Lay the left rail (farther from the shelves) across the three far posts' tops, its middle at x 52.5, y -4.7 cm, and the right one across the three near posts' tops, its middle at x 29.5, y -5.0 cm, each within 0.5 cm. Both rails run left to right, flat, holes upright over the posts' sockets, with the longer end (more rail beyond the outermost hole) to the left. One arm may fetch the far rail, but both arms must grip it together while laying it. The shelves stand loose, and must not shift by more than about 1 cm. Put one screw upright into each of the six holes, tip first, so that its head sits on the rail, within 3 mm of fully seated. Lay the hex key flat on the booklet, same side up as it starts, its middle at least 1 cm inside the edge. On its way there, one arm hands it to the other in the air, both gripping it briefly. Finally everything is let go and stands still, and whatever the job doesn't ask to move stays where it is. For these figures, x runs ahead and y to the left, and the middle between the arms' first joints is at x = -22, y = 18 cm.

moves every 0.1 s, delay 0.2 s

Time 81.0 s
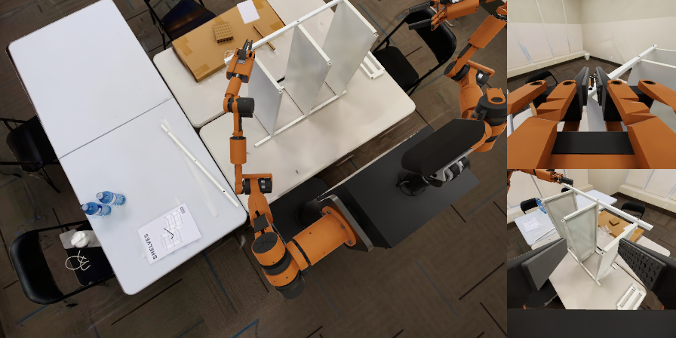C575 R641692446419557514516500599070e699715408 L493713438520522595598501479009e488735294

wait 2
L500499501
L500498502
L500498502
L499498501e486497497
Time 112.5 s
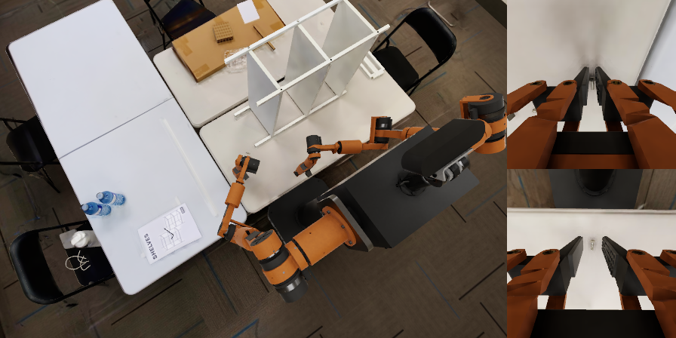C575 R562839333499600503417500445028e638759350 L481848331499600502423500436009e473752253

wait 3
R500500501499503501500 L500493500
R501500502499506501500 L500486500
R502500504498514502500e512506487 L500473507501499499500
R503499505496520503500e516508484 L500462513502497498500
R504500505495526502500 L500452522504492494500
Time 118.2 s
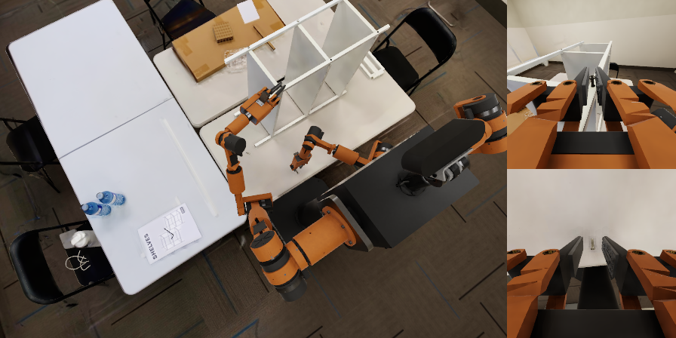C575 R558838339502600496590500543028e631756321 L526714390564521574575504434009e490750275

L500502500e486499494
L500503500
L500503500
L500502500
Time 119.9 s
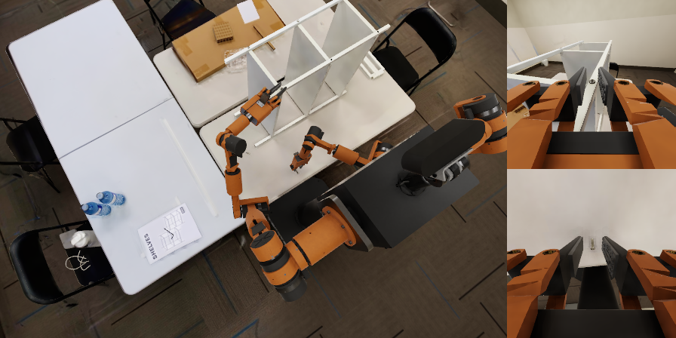C575 R558838339502600496590500543028e631756321 L527715390564521574575504434018e486750273

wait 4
R500500501500496500500 L500494500
R500500502499493500500 L500488500
R501500506498487501500 L491480500500500503500
R502499509497480502500e509506528 L481475501500500506500
R504500509498475503500e513507533 L463483496499503512500
R505500511498471504500 L448494491497505516500
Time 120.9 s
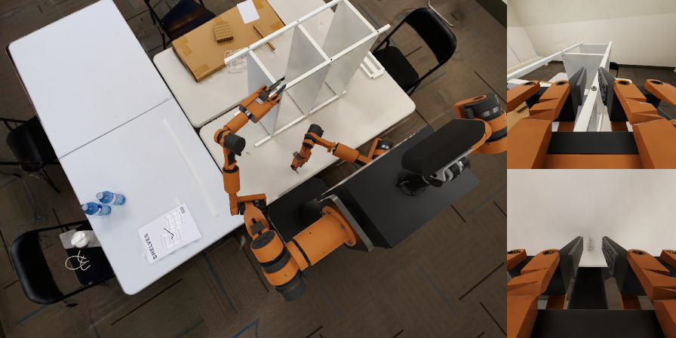C575 R559838341502600493579503561028e633757327 L523708390563524574575506434018e478744276

R506500509499471504500 L442502488495505518500
R506500507500471505500 L443508486494507520500
R506501503500471505500 L452523486493508520500
R506501502501471505500 L460537487492507520500
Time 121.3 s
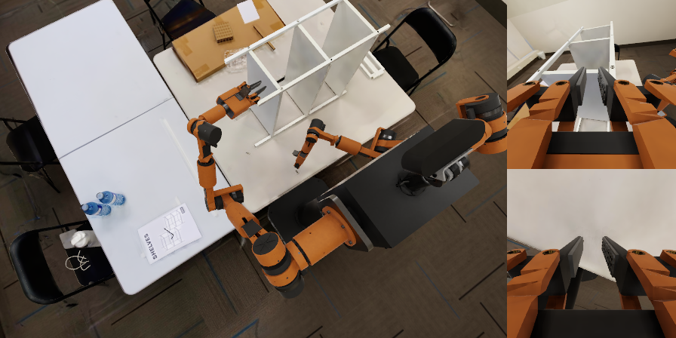C575 R561838344499600491542509590028e638760338 L500710385561546565564520426018e459729279

R506500500502471505500e516503520 L473549489492508518505
R505500499502471505500e514502520 L484554491493508516505
R504501498503471504500 L492557492493508514505e505506501
R504501497503471503500 L497558493494508513500e509510502
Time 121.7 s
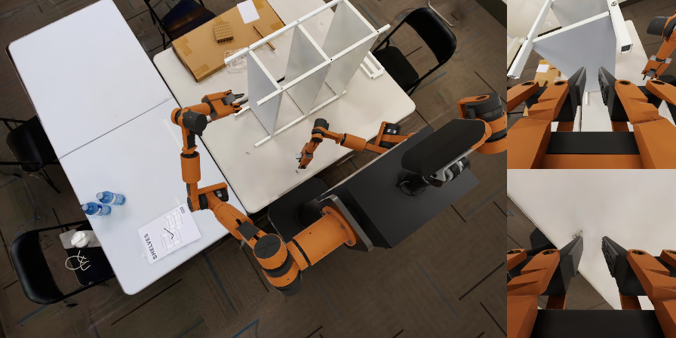C575 R563838344495600492503509600028e644761344 L488726380553566554549528418020e450721278

R502500496503471503500 L502557492495508512500
R501500497504471503500 L503558491495508513500
R501500496504470502500 L503558492495509513500
R501500496503470501500 L504557492496509512500
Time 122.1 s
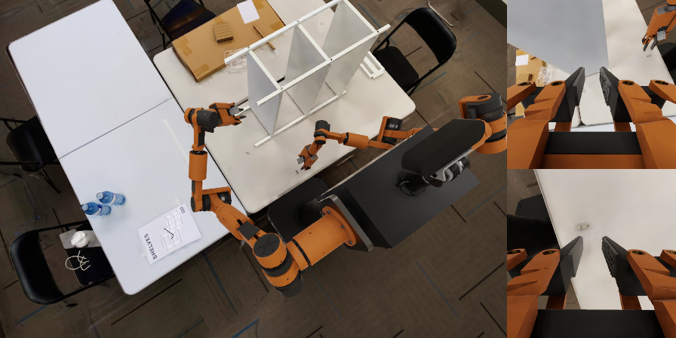C575 R565839343493600493457503590028e647761350 L487751377543580541533528410023e452724277

R499500496503471501500 L504557492496509512505
R499500496503471501500 L504558491496509512505
R499500495503470500500 L504558492495509511500e517515502
R498499496503471500500e494499496 L503558492494509511500e519514505
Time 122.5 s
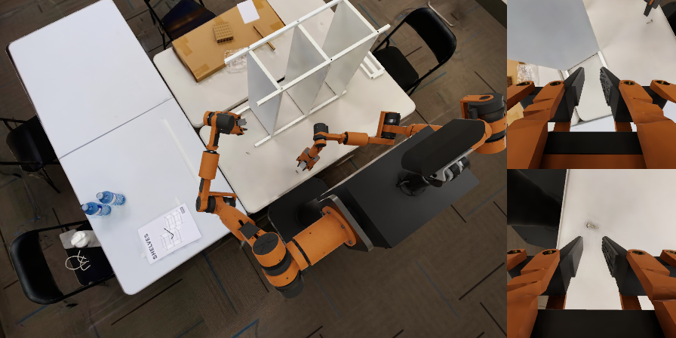C575 R565839341493600495421498561028e646760356 L488777373532590530514527405025e456729277

R498499495502471500500e496501491 L503557492494508511500
R499500492502471500500 L503557492494509511500
R499500494503470500500 L504557491494510511500
R498500494503470500500e494499496 L504556491494510512500
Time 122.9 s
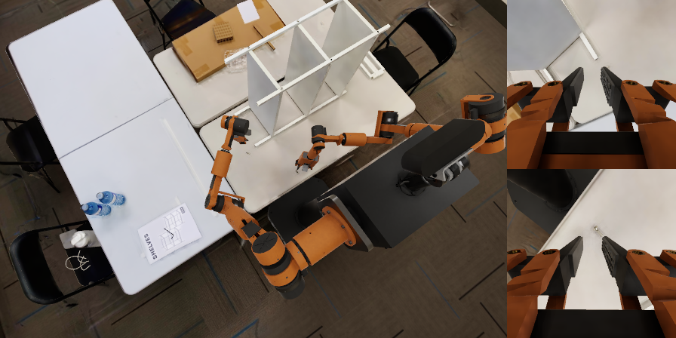C575 R565839339496600496401496512028e644759357 L489805369518597517494518402026e465734280

R497500494504472500500e494501489 L505553491493510511500
R498500492504474499500 L506551492493510510500e536511514
R497500493503478498500 L507541493495508508500e536513509
R496500495503483498500e492501488 L509532493496506506500
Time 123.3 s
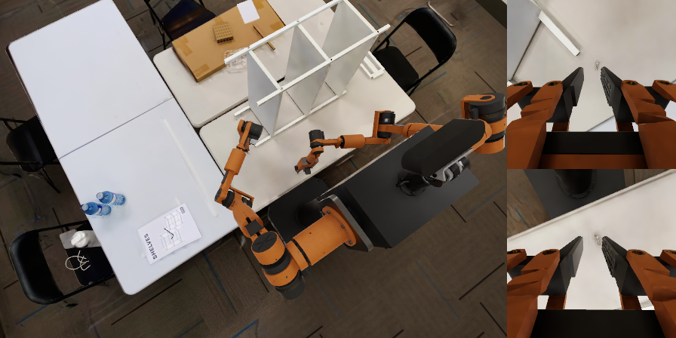C575 R564839336497600500406497467028e641758356 L490829365502600505477506403026e474737285

R498499496502488499500e498504481 L505520495498504503500
R499500495501494499500 L503511497
L501506498e510505499
Re501502495 Le509503500
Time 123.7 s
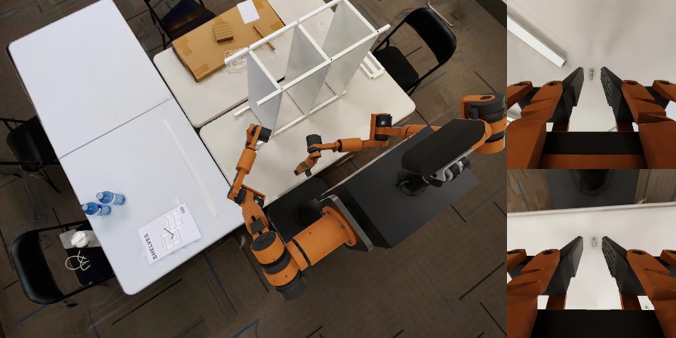C575 R563839334499600503414500450028e638758353 L493839363498600502471501404026e483740287

Re502502495
hold
hold
hold
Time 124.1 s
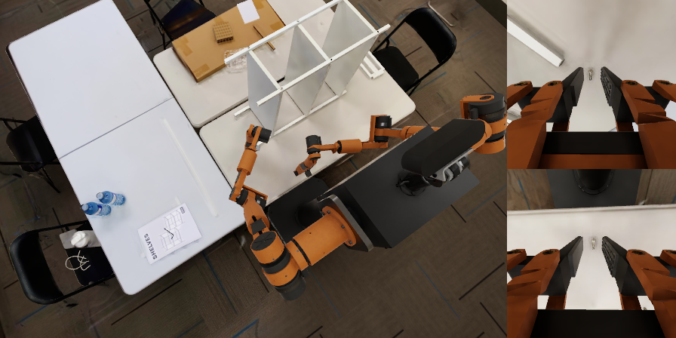C575 R563839334499600504414501449028e638758352 L493840363497600502471501404026e485741286

R500504499499499500500
R500507499499498501500
R500506499500498501500e506505485
R500507499e505505480
R501509498500499500500
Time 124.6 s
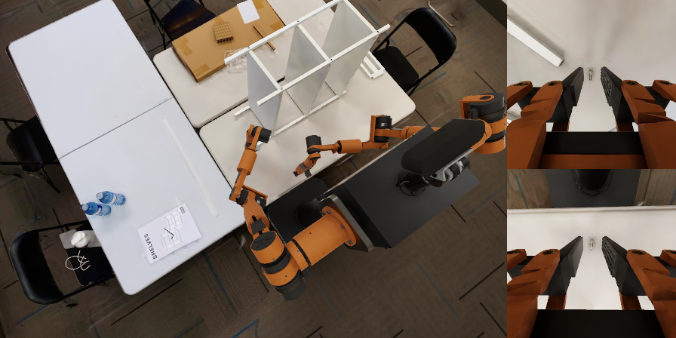C575 R563841334498600503416500446028e638759350 L493840363497600502471501404026e485741286

R500509499
R500509499
R500509500e502503486
R500508500e502503484
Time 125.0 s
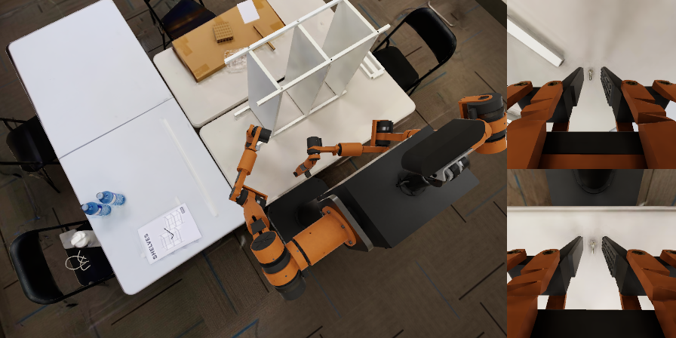C575 R562844334498600503416500446028e640760346 L493840363497600502471501404026e485741286

R500507498
R499507499
R500504500500500500479
R500500500500500500479
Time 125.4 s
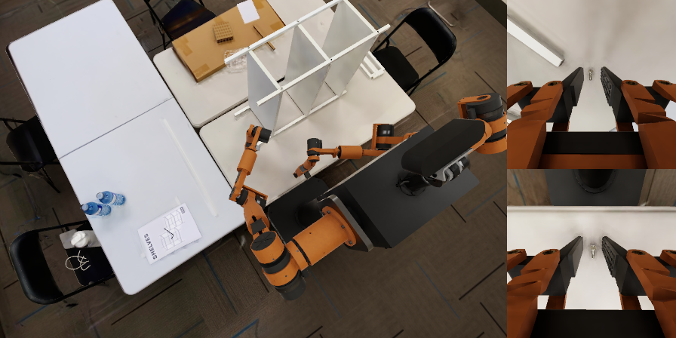C575 R563848333498600503416500446028e640761342 L493840363497600502471501404026e485741286

R500500500500500500488
R500500500
R499498499
hold
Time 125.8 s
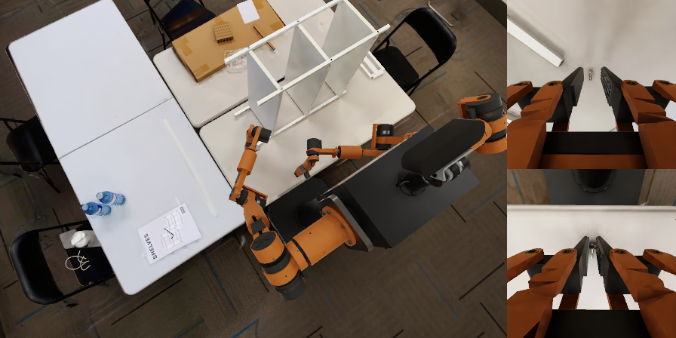C575 R562847333498600503416500445010e640760342 L493840363497600502471501404026e485741287

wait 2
L500503502499501501500
L501507503
L501505503
L500506501500501500500
L501508501
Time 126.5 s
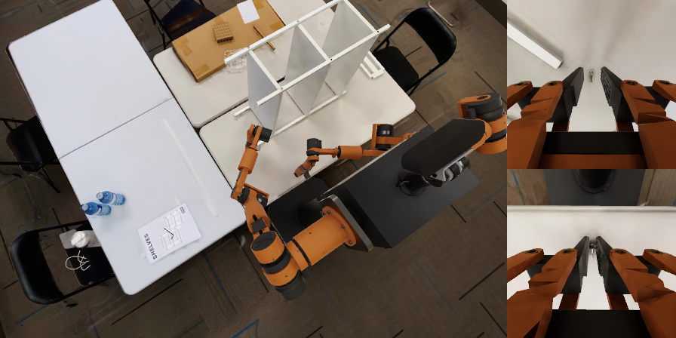C575 R562847333498600503416500445010e640760342 L493842363497600501470500404026e486741288

L501507500
L501507500
L501509499e508502501
L500508500e508502501
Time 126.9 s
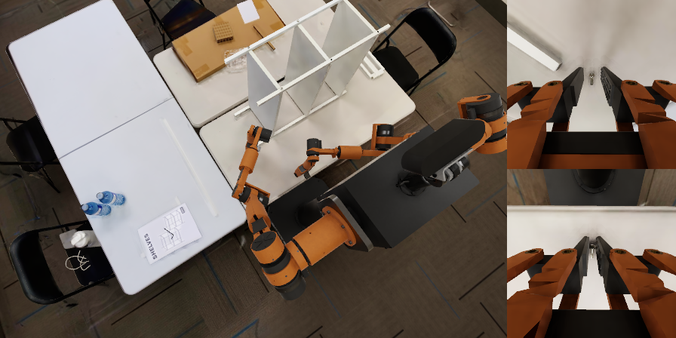C575 R562847333498600503416500445010e640760342 L493845363497600501470500405026e488741289

L500506500
L501506500
L500503500500501500481
L500500500500501500481
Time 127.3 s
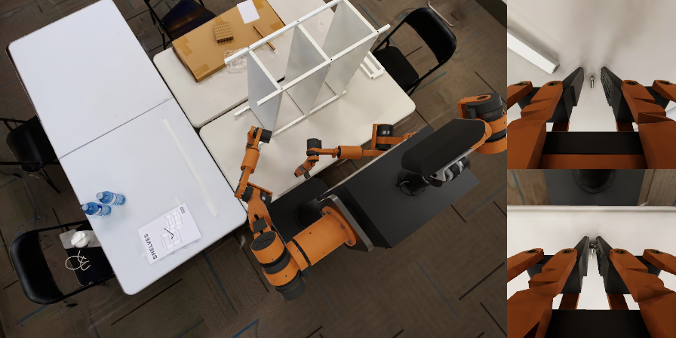C575 R562847333498600503416500445010e640760342 L493848363497600501469500405026e490741289

L500500500500500500489
hold
hold
hold
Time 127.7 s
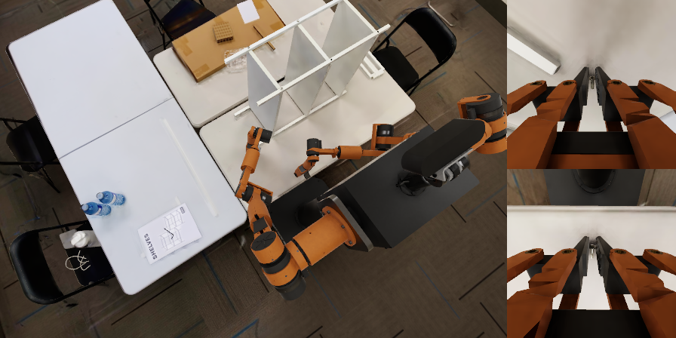C575 R562847333498600503416500445010e640760342 L494848364497600501469500405009e490741289

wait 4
R500493500 L500494500
R500487500 L500488500
R501475507498502501500 L506475501501499498500
R502463514496505502500 L512464502502498497500
R508458527493511502500 L524459502504496493500
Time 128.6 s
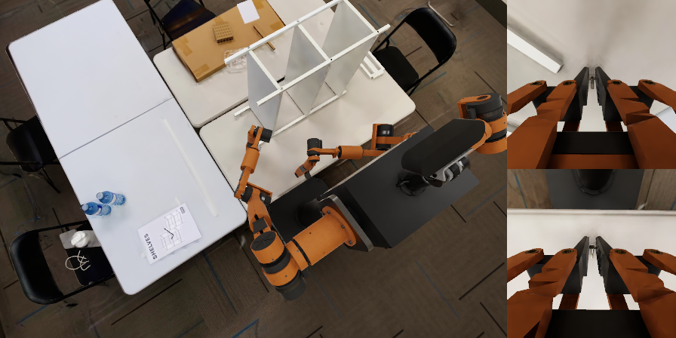C575 R562841333497600501416498446010e641760344 L495842364498600502469501405009e488742287

R513457536489515503500 L536456502507493489500
R516456539488517504500 L538455501508492489500
R517455538487517505500 L537455499507492489500
R517455537487516506500 L537454499507491488500
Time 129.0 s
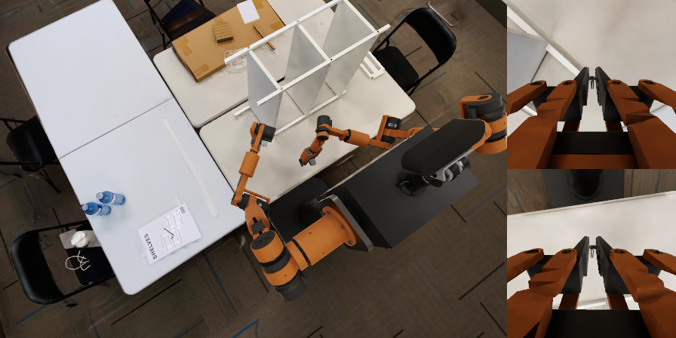C575 R567822346492599487407488466010e647760353 L509822366511599512479514403009e487746281

R517455536488516507500 L538454499506490487500
R517455537488517508500 L538454501506490487500
R518455537488517508500 L538454505506490487500
R519455537489517508500 L538454508505491486500e509502501
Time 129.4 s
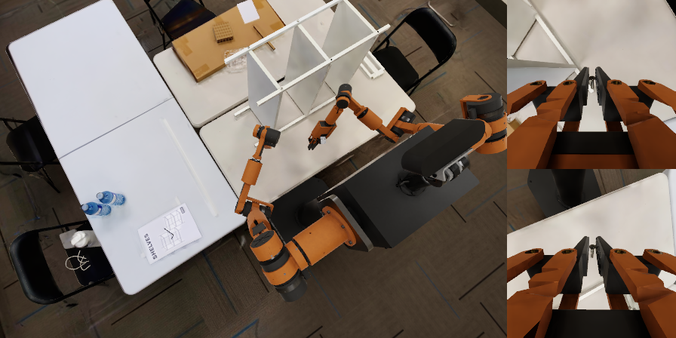C575 R573804361479594474404475490010e655759360 L523804366525594523496524403009e490750276

R519455537489518508500 L537453511505491486500e507499505
R520456537489518508500 L534453514505492488500
R520456537489517508500 L534452516505493488500
R520456537490517508500e515492518 L532451518505493488500
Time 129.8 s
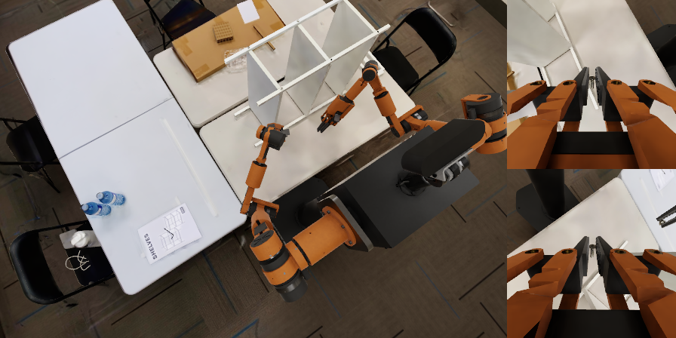C575 R581784377460585466409465521010e663758366 L539784370539585535516531406009e495752276

R520455538490517507500e514491518 L531451518505493488500e500492513
R521455537491515507500 L529450519505493488500e492490514
R520454535492515507500 L525450520506494489500
R521454534492515507500 L525448521506493488500
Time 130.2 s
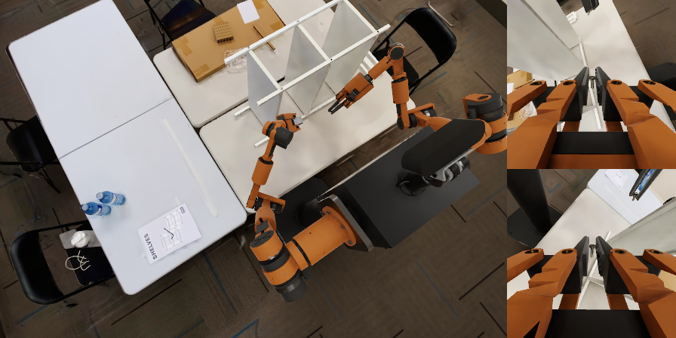C575 R590763394440573466424462553010e669754374 L554760378550573547535532412009e501749282

R522453534492514507500 L524447521505493488500e501489516
R523453533492514507500 L522447522505492488500e493487517
R523452532493513508500 L519448523506492488500
R524453532493513508500 L518448526505491486500
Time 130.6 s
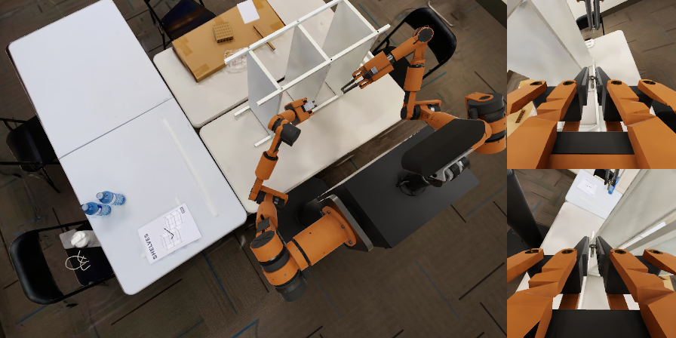C575 R599745407428563472440464571010e671749382 L563739387556560557549531419009e504745288

R524453533492514508500 L517448528504490485500e509489514
R525454534491515509500 L516451533504488483500e506489513
R525455534491515510500 L513455538504487483500
R526459538490516511500 L513468544503486482500
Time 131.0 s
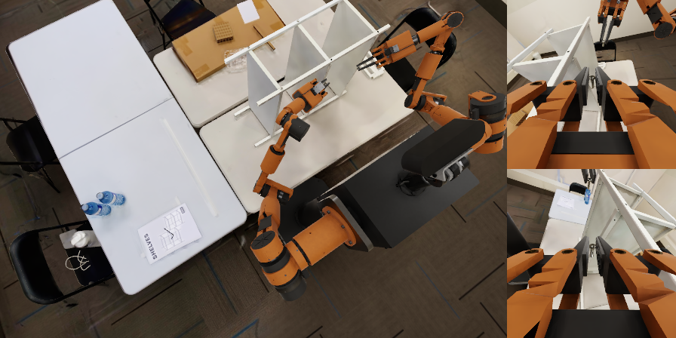C575 R609725422416551481462468587010e673743390 L571717399558543569567523430009e508741294

R526462542489517512500 L514480548503486482500e500493507
R525474546488518513500 L509499539502490488500e494497503
R525485549488518512500 L505511530502494493500
R520500540489514509500 L503514517501497496500
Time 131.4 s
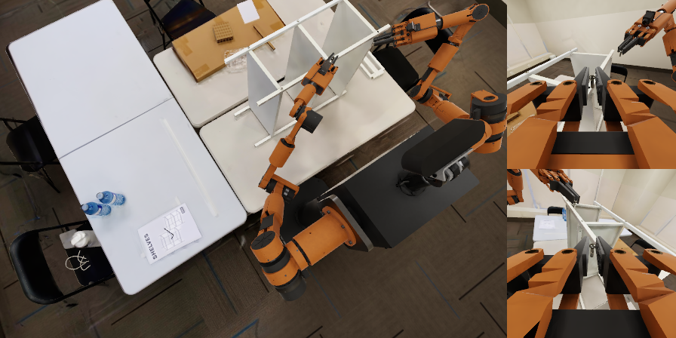C575 R620708439406533497490480597010e676738396 L576705418551525582584505446009e513738298

R515509532492511507500 L501511506500498498500e486500500
R509511519495507503500 L500506502e478496503
R504510508497503501500 L499502501
R501506503
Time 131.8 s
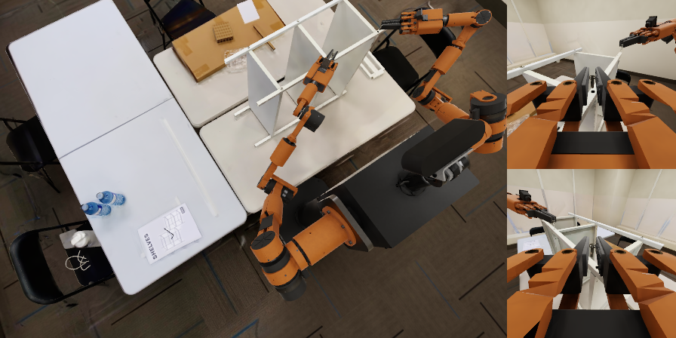C575 R628708456403522513513496599010e679738394 L577711424548522585587500451009e511739297

R500502501
hold
hold
R501504502 L502504500
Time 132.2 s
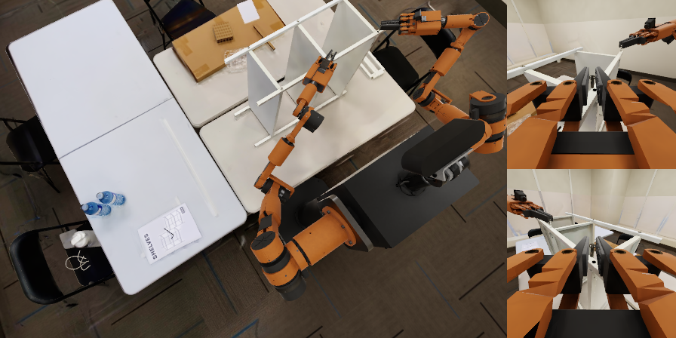C575 R628710457403522514513497599010e679739393 L577711424548522585587500451009e509738297

R501508503 L505508499
R501508502 L503506500e491499500
R502507502 L500503501e486496503
R501504502
hold
